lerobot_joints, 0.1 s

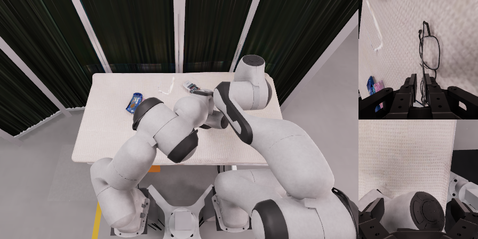R joints 1 -39 1 -154 0 112 46, 323 -244 296, -4 0 -100, -100 0 4, 85. L joints -64 34 18 -119 59 133 -94, 485 -53 45, 55 51 -66, -49 -44 -75, 12. Camera -144 14 1122, 48 -2 -88, -4 -100 0
{"right_j1.pos": 0.5, "right_j2.pos": -39.4, "right_j3.pos": 0.6, "right_j4.pos": -153.8, "right_j5.pos": 0.2, "right_j6.pos": 111.9, "right_j7.pos": 46.0, "right_grip.pos": 100, "left_j1.pos": -63.5, "left_j2.pos": 33.9, "left_j3.pos": 18.2, "left_j4.pos": -119.4, "left_j5.pos": 58.6, "left_j6.pos": 133.4, "left_j7.pos": -93.9, "left_grip.pos": 14}

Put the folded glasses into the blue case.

{"right_j1.pos": 0.5, "right_j2.pos": -39.4, "right_j3.pos": 0.6, "right_j4.pos": -153.8, "right_j5.pos": 0.2, "right_j6.pos": 111.9, "right_j7.pos": 46.0, "right_grip.pos": 100, "left_j1.pos": -62.4, "left_j2.pos": 35.2, "left_j3.pos": 18.5, "left_j4.pos": -119.1, "left_j5.pos": 59.0, "left_j6.pos": 136.1, "left_j7.pos": -93.8, "left_grip.pos": 14}
